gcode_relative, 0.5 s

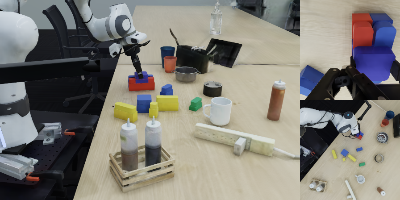R 614 -295 75, 8 -27 -96, 96 29 0, 57. Camera -750 -542 554, 90 13 -40, 15 -99 0

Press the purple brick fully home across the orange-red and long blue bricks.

G91 G1 X-0.1 Y0.5 Z8.8 A0.0 B0.0 C0.0 S17.0
